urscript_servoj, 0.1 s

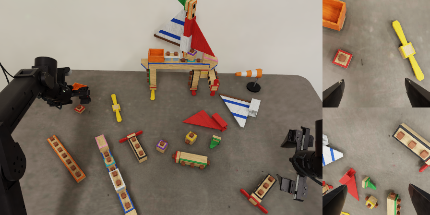R joints -7 63 61 -56 -5 98, 276 -320 183, 48 3 -88, -85 25 -46, 75. L joints 7 125 112 -48 17 4, 537 318 115, 47 -23 -85, -8 -97 22, 76. Camera 6 11 716, 65 0 -76, 2 -100 1
servoj([-0.1157, 1.1082, 1.0612, -0.9825, -0.0877, 1.7132]) # right
rq_move(38) # right
servoj([0.1225, 2.1827, 1.9461, -0.8302, 0.2989, 0.0694]) # left
rq_move(35) # left

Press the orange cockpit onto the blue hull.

rq_move(34) # right
servoj([0.1740, 2.2569, 1.9952, -0.7263, 0.3468, 0.1956]) # left
rq_move(33) # left
